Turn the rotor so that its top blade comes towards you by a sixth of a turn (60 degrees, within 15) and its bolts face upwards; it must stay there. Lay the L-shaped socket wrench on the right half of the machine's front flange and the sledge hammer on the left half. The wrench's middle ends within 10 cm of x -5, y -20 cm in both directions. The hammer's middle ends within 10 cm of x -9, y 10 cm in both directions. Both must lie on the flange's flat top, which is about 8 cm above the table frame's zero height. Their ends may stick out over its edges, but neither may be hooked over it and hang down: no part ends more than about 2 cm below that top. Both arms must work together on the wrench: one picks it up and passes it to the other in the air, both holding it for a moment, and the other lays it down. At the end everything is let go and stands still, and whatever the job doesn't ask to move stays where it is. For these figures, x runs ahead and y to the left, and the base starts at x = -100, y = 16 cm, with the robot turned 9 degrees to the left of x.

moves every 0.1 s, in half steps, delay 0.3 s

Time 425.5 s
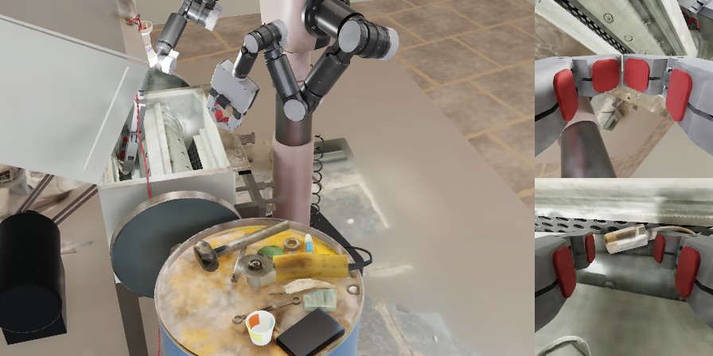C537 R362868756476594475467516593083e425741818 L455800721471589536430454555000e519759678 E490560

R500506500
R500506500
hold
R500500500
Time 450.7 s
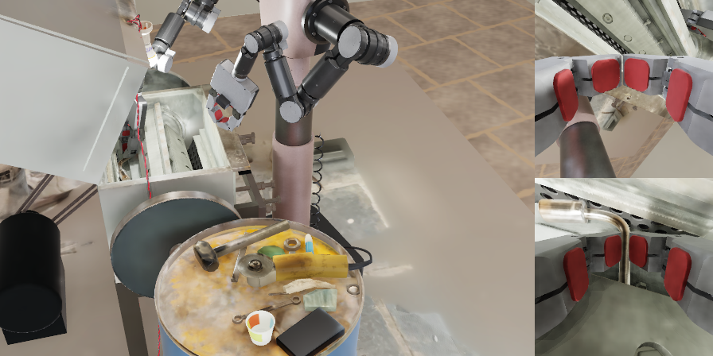C537 R362867767478597490450498587011e424741816 L455800721470588536430454555000e516761679 E490560

R499504497
hold
L501496498
L500496500
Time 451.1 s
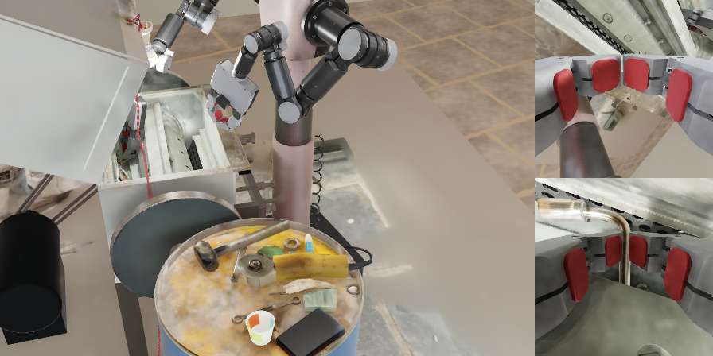C537 R362867767479597489449498586011e423742816 L455801721470588536430454555000e515762680 E490560

hold
hold
hold
hold
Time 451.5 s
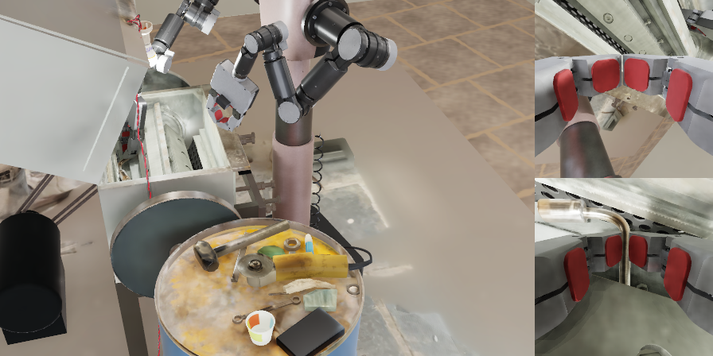C537 R362868767478597489449498586011e423742816 L455800721470588536430454555000e515762680 E490560

R498500499500500500518
R496502499500500500518
R496502501500500500505
R496502501
R496502499
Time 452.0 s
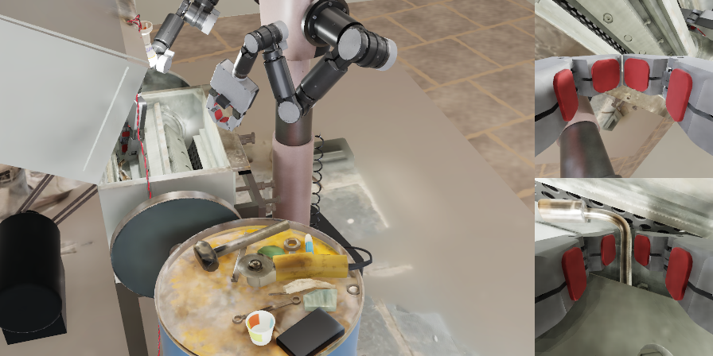C537 R362868767479597489449498586024e423742816 L455800721470588536430454555000e515761680 E490560

hold
hold
Le492510504
Le492510504
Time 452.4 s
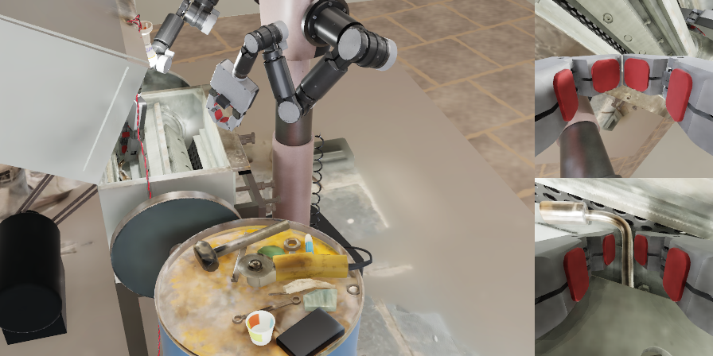C537 R362868766478597489449499586029e423742816 L455800721470588536430454555000e515761680 E490560

R497502497
hold
hold
hold
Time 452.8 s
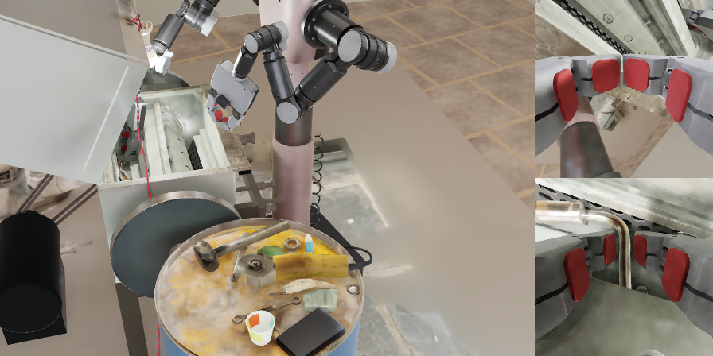C537 R361868767479597489450498586029e423743816 L455800721470588536430454555000e514762680 E490560

hold
hold
hold
hold
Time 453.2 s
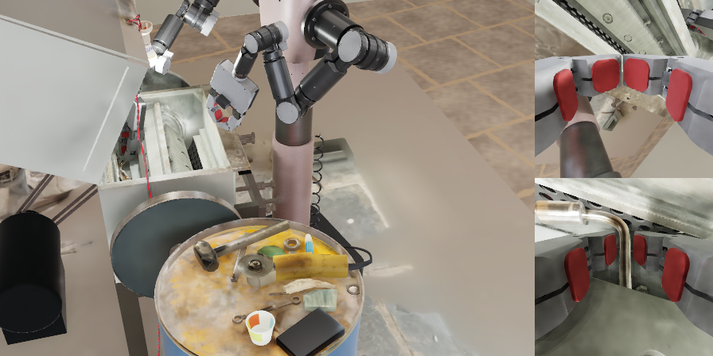C537 R361868767479597489450498586028e423743816 L455800721470588536430454555000e514762680 E490560

R500504500
R500504500
R498504499
R498504499
R499506502
R498506499
R500500500
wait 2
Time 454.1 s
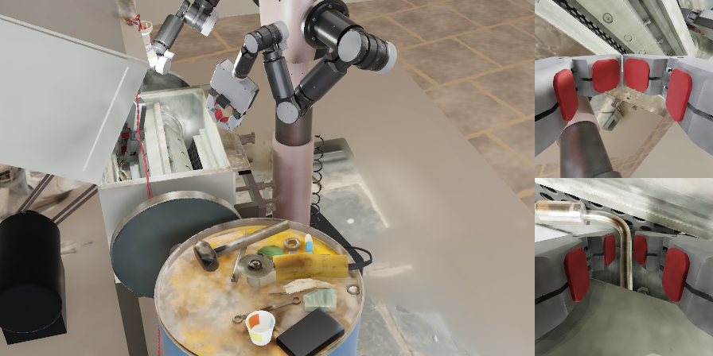C537 R361869766478597489449499586029e423743816 L455800721470588536430454555000e514762680 E490560

L503496499
L500496500
L500498500
hold
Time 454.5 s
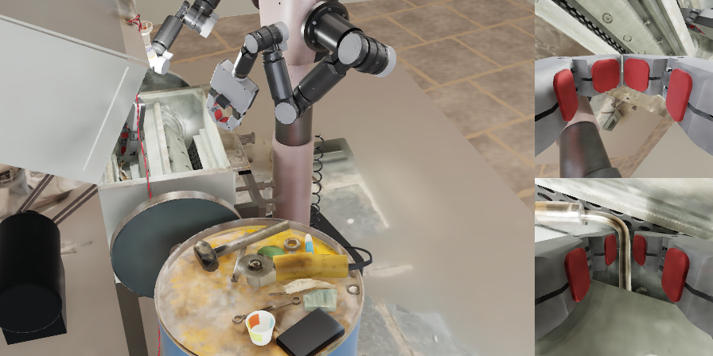C537 R361869766479597490450498586027e422744816 L455800721470588536430454555000e512763681 E490560

R500502500500500500494
R500500500500500500494
hold
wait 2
R500502500500500500493
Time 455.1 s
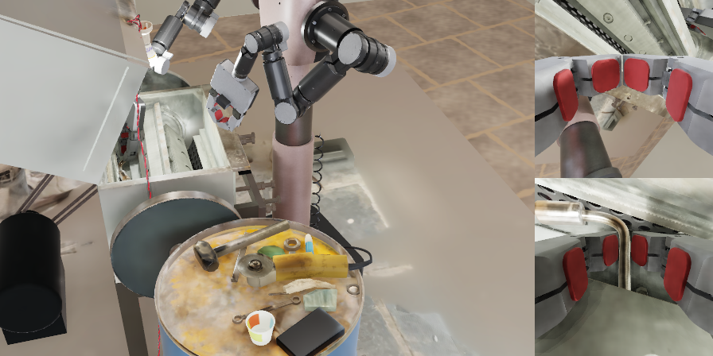C537 R361869767479597490450498586019e422744816 L455800721470588536430454555000e512763681 E490560

R500504500500500500492
R500504500500500500505
hold
hold
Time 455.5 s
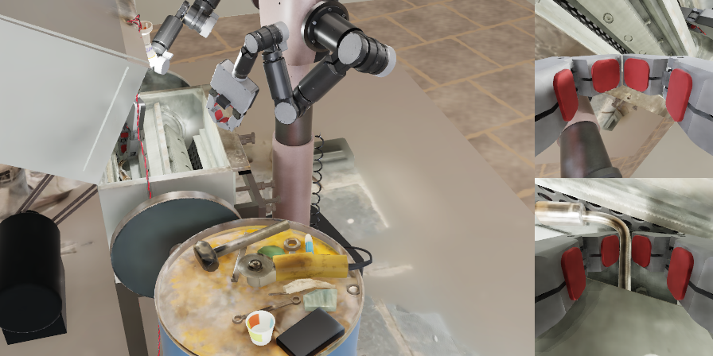C537 R361869767479597490450498586013e422744816 L455800721470588536430454555000e512763681 E490560

hold
hold
hold
hold
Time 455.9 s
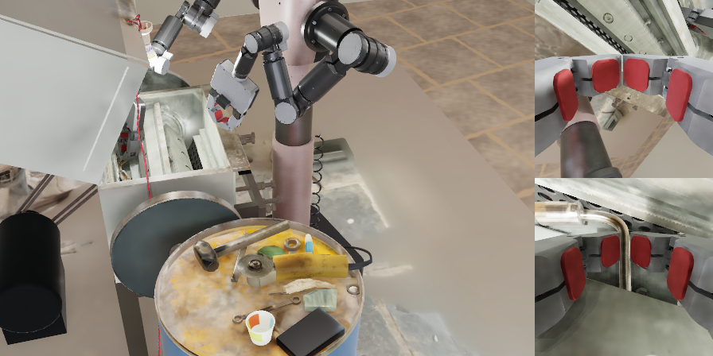C537 R361869766479597490449498586011e422744816 L455800721470588536430454555000e512763681 E490560

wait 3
R502500501
R502500501500504500500
hold
R504500499
R506498500500504500500
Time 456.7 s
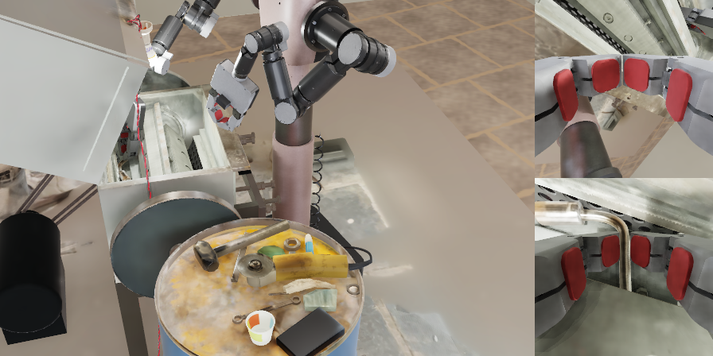C537 R361869766479597490449498586012e422744816 L455800721470588536430454555000e512763681 E490560

R504498499
R504498501500504500500e501506504
R506498502e501502511
R508500496497506501500
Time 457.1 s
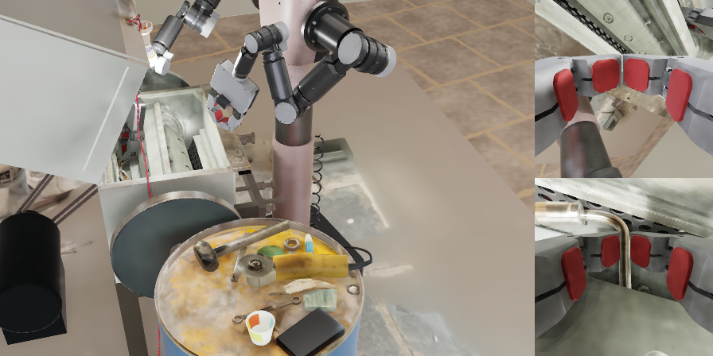C537 R361869766479597490451498587011e423744815 L455800721470588536430454555000e512763681 E490560

R504500499e497494508 Le515498494
R506498502e492498510
R504500499e490496505
Re490492505
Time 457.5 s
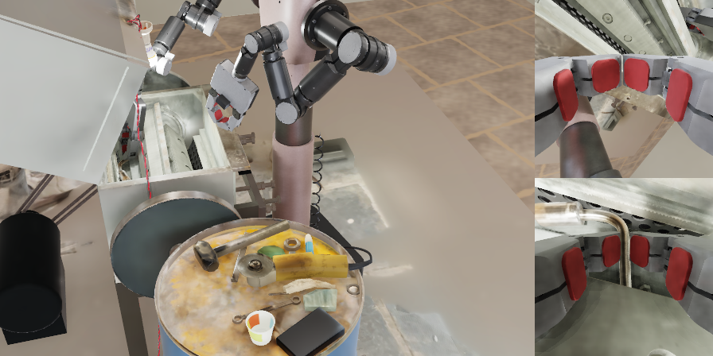C537 R361868766478597491454498589011e424744814 L455800721470588536430454555000e513763681 E490560

Re490494505
Re490494505
Re490494505
Re490494505
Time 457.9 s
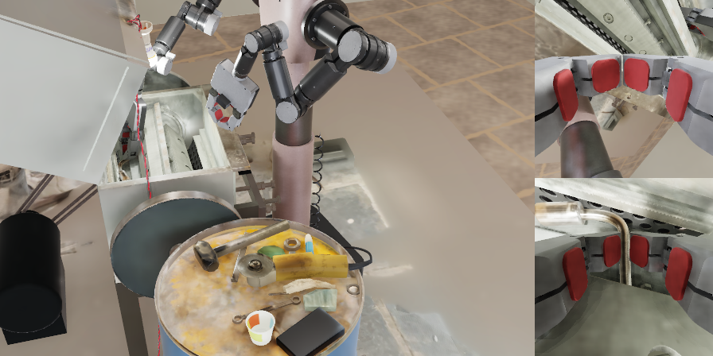C537 R362868766478597491454498589011e425744815 L455800721470589536430454555000e513762680 E490560

Re490494505
R502498501500500500519
R502498501500500500519
R498496499
R496496501500496500500
R497498501
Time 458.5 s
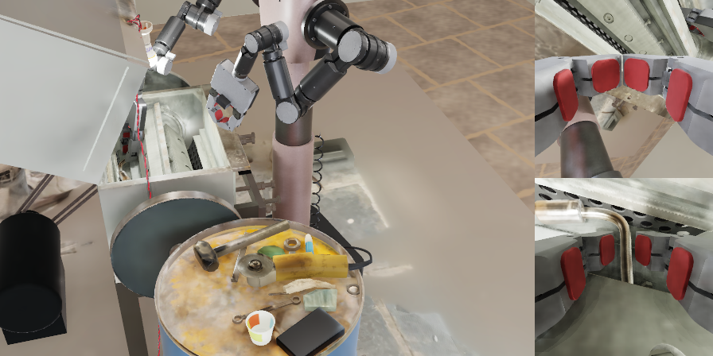C537 R362868766478597491454498589027e425744815 L455800721470589536430454555000e513762680 E490560

R496498501
R496498501500496500500
R496498501
R496498501500496500500
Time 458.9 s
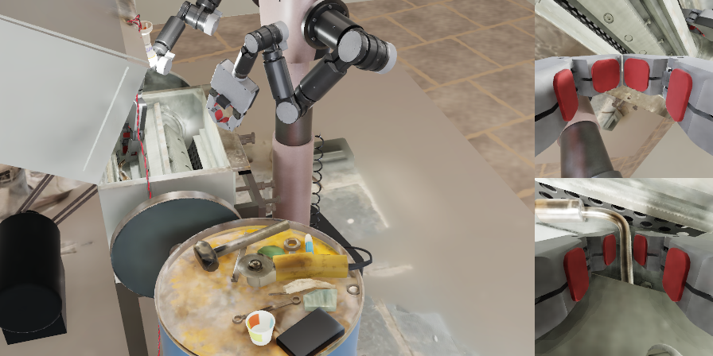C537 R362868766479597491453498588028e425744815 L455800721470589536430454555000e513762680 E490560

R496498501
R496498499
hold
hold
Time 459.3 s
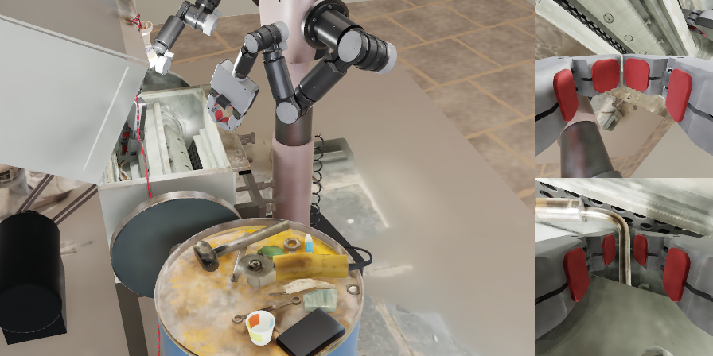C537 R362868767479597490450498587028e424744815 L455800721470589536430454555000e513762680 E490560

hold
hold
L494494492499500502514
L491492482497502503506
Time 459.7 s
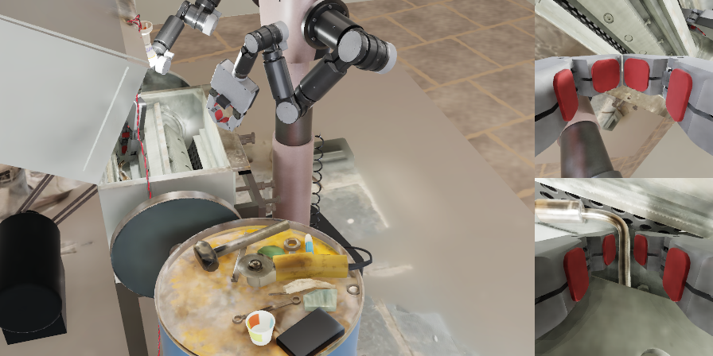C537 R361868766479597490450498586028e424744815 L455800721470589536430454555000e513762680 E490560

L491494478495504502500
L489496477495504502509e495484460
L488496475493504502509e496482456
L489496471493504502500
L490496480
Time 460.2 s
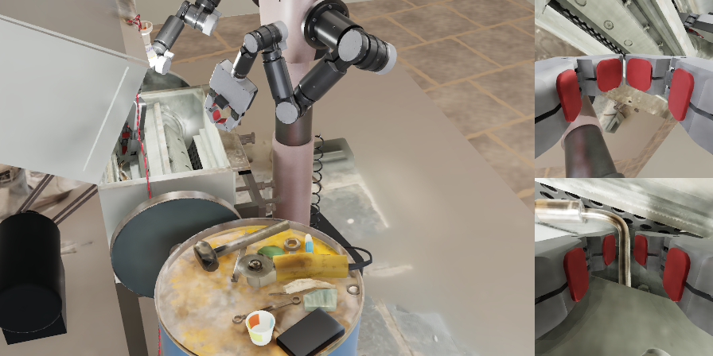C537 R362868766479597489450499587028e424744816 L453799718469589535432454557004e513761678 E490560

L490498480496502501510
L489496477493502502507
L489496475493502502500e496484473
L488496475493504502500e497482472
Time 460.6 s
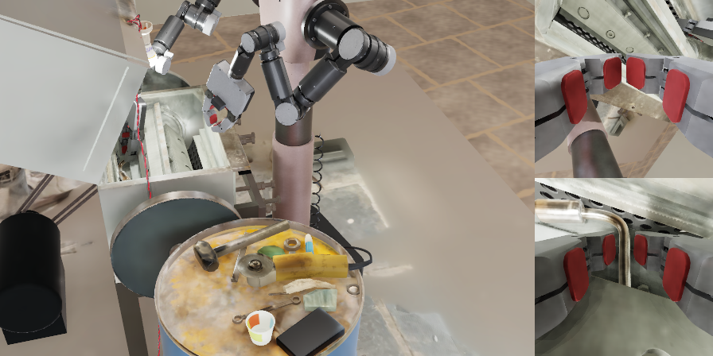C537 R362868766479597489450499587028e424744816 L451799713469590532434456561011e512758672 E490560

L488496475495504502500
L489496477496504501508
L489498475494504500508
L488496475495504502500
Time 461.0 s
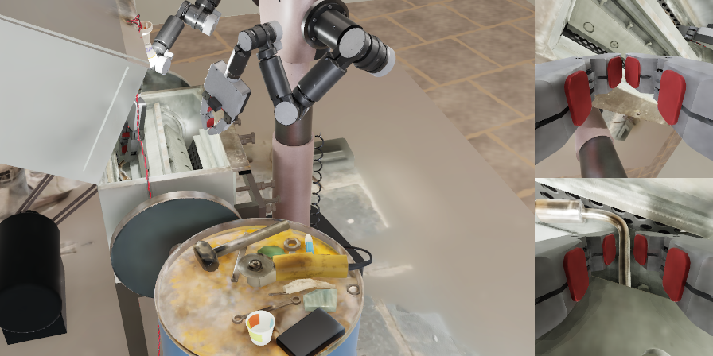C537 R362868766479597489450499587028e424744816 L449798708469591529437458565014e511755667 E490560

L488496475495502502500
L491496478495502502500
L488496479495504502507
L487498476493504502506
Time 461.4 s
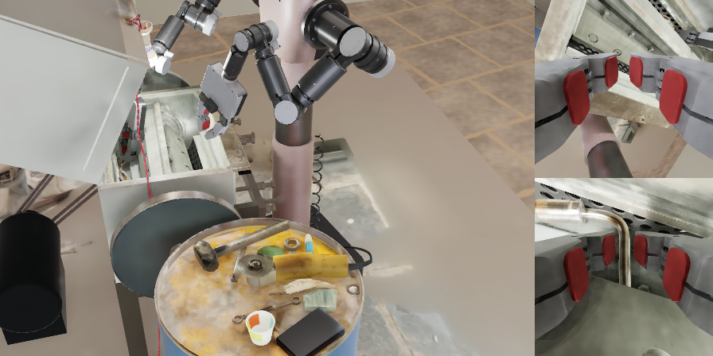C537 R362868766479597489450499587028e424744815 L446798703469591526439460568022e511753665 E490560

L488498475493504502500
L488496475495504502500
L491496478496502501500
L491498478496502501509
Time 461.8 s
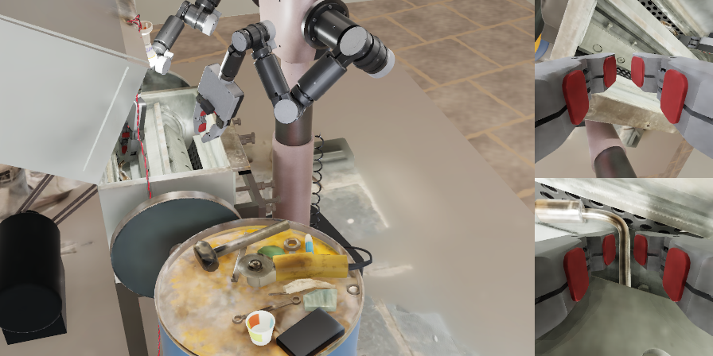C537 R362868766479597489450499586028e424744815 L444797698468592523442462572025e511751662 E490560

L488498475495504502509
L488498473493504502500
L488498475493502502500
L489498477495502502500
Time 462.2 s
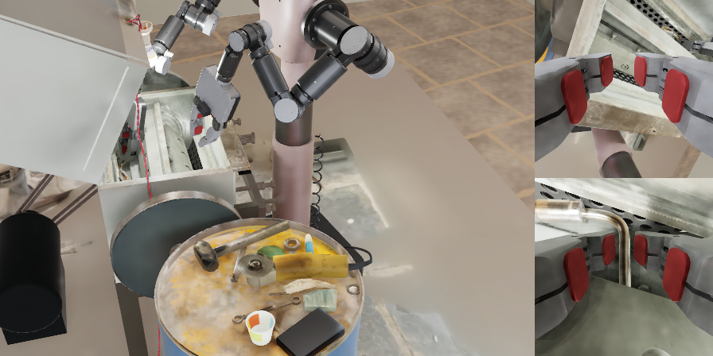C537 R362868766479597489450499586028e424744815 L441797693467592520445464575032e511749660 E490560

L491498478496504501508
L489498475496504501507
L488496475495504502500
L488498475493504502500
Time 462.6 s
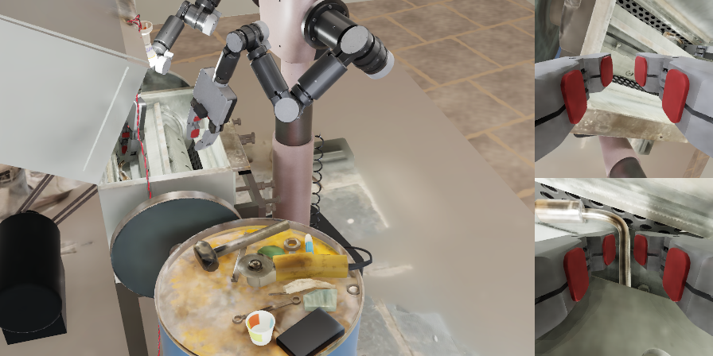C537 R362868766479597489450499586028e424744815 L439797688466593517447467578037e511747658 E490560

L489498477495502502500
L491498478495502502508
L489500477493504502507
L488500475495504502500
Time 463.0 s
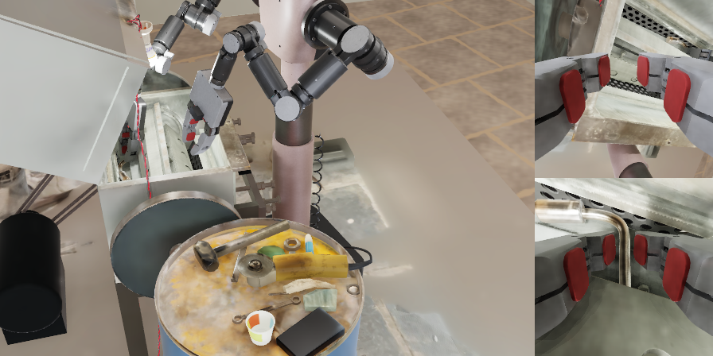C537 R362868766479597489450499586028e424744815 L437797683466593515450469581041e511746656 E490560

L488498475495504502500
L491498478496502501500
L491500478496502501507
L489500477493504502506
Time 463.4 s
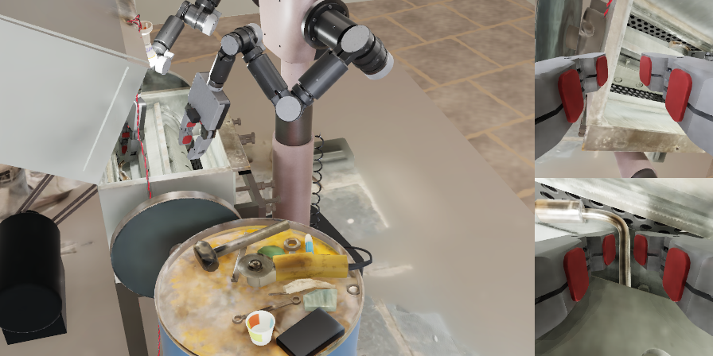C537 R362868766479597489450499586028e424744815 L434797677464593512453472584047e511744654 E490560

L488500475493504502500
L488500475495504502500
L489500477495502502500
L491500478496502501508
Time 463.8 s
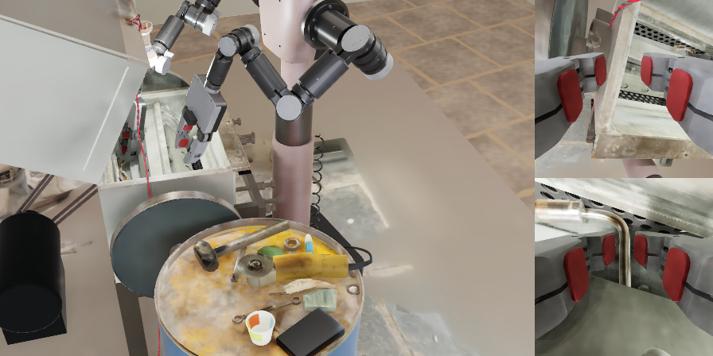C537 R362868766479597489450499586028e424744815 L432797672464593509456475586052e512743652 E490560

L489500475496504501508
L488500475493504502500
L489500475493504502500
L491500478495504502500
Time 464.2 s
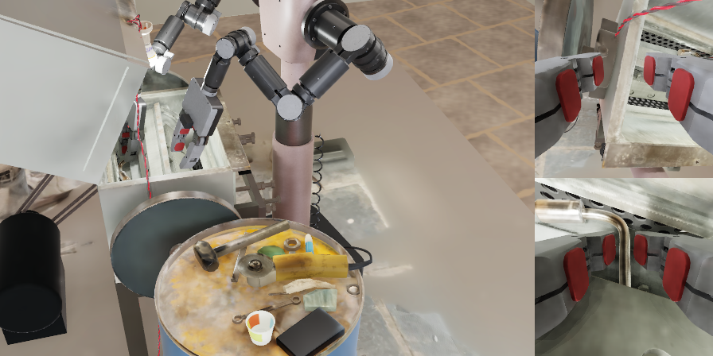C537 R362868766479597489450499586028e424744815 L429798667463593506459478588059e512742651 E490560

L489500477495502502506
L489502475495504502507
L489502475496504501500
L489500475494502500500
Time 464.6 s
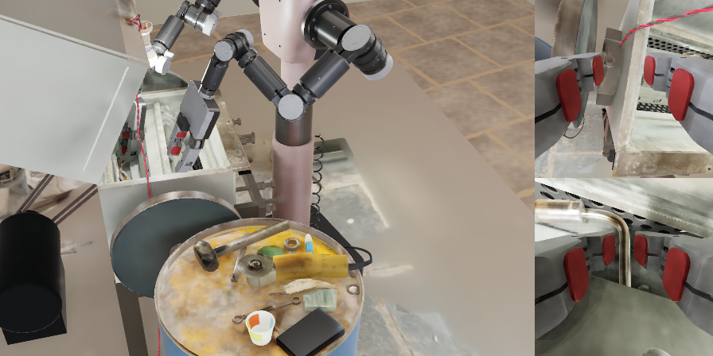C537 R362868766479597489450499586028e424744815 L427798662461592503462481590061e513741649 E490560

L489498477493502502500
L489500477495504502507
L489502475495504502509
L489502475495504502500
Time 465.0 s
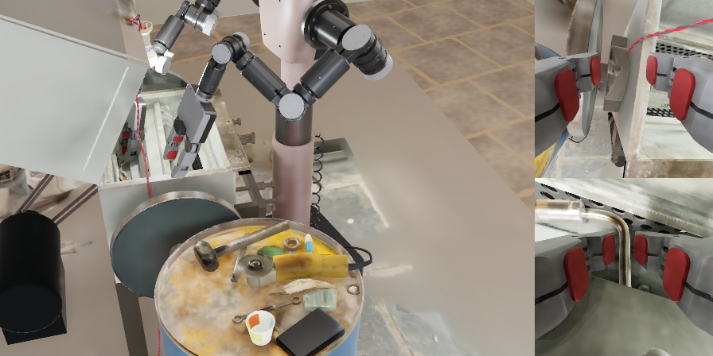C537 R362868766479597489450499586028e424744815 L424798657460592500464484592065e513739648 E490560

L489502475496504501500
L489502477496502501500
L489500477495502502507
L491502478495504502507
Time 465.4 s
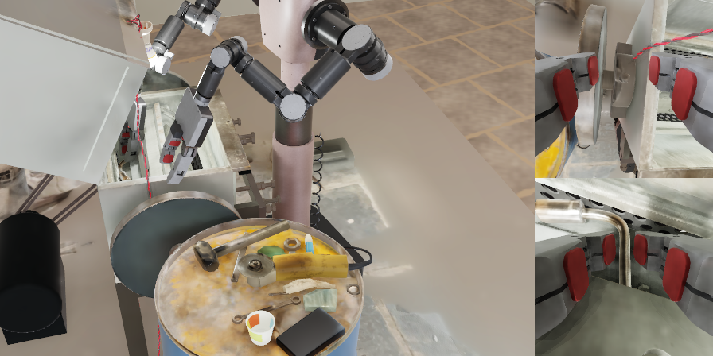C537 R362868766479597489450499586028e424744815 L422799652459591498468488594072e514739646 E490560

L492502480496504501500
L491500482496502501500
L491500482495502502500
L495502484
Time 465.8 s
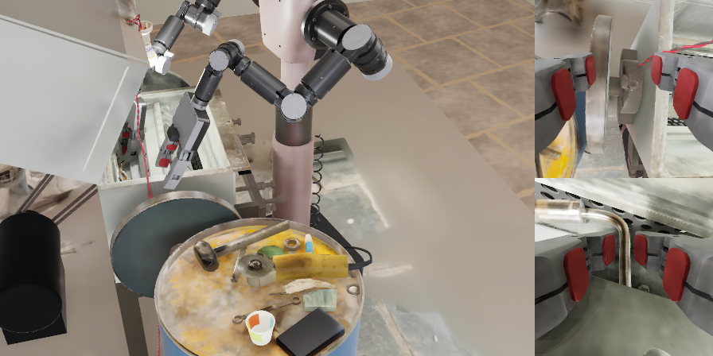C537 R362868766479597489450499586028e424744815 L420799647457590496471491595078e514738645 E490560

L496502488498502499500
L495500490496502501507
L495500490497500501507
L495500490497502501500
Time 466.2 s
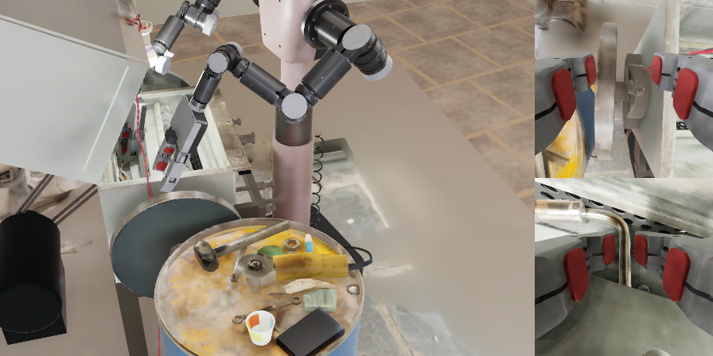C537 R362868766479597489450499586028e424744815 L418799644456589493472493596078e515738645 E490560

L497500490
L496500492
L496498492
L496500492497500501500
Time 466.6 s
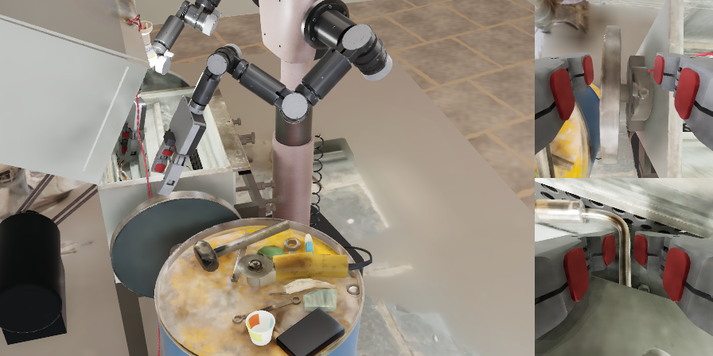C537 R362868766479597489450499586028e424744815 L417800641455589492474495596085e515738644 E490560

L496500494
L498500495
L498500495498502499500
L499500496
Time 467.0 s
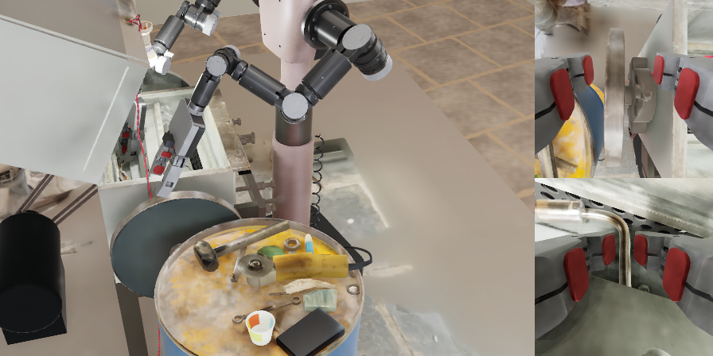C537 R362868766479597489450499586028e424744815 L416800639455589491474496596085e515737644 E490560

L499500496
L498498495
L498498495
L498500495
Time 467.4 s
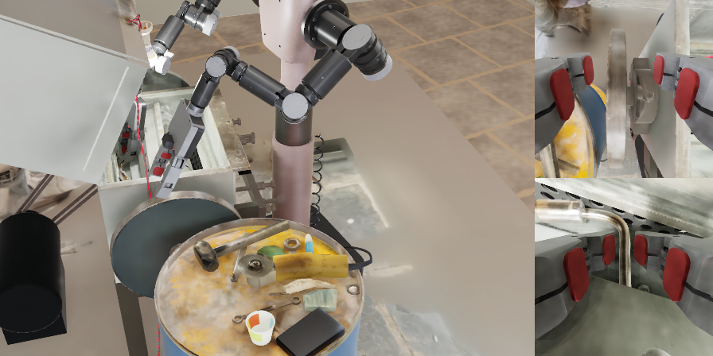C537 R362868766479597489450499586028e424744815 L416800639455589491475497597085e515737644 E490560

L497500497497502501500
L497498497
L499500496
L499500496
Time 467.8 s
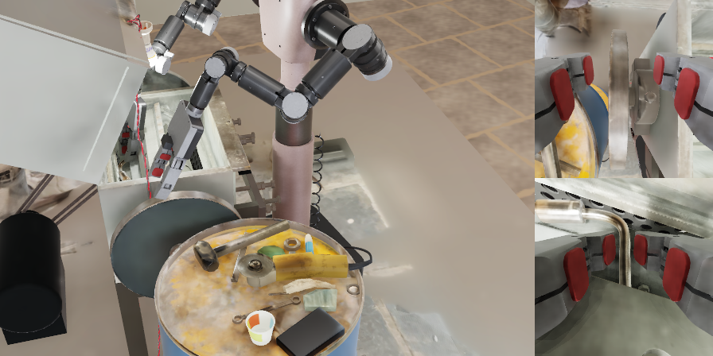C537 R362868766479597489450499586028e424744815 L415800638455589490475498597085e515737644 E490560

L499500496
hold
hold
hold
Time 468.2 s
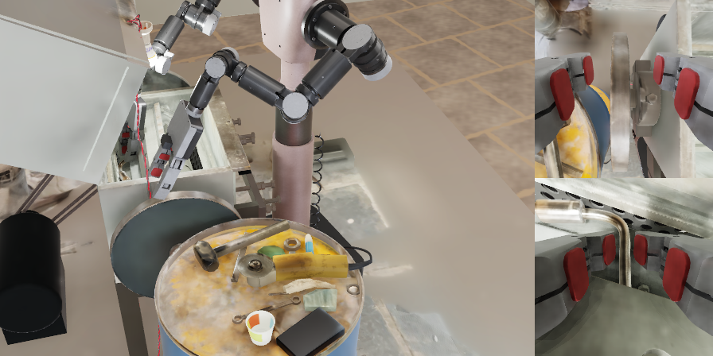C537 R362868766479597489450499586028e424744815 L415800637454588490476499597085e515737644 E490560

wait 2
R500498500 L500502500
R500496500 L502504501
R500496500 L502504501
Re497516514 L503504499
R500498500e498524518 L503504499
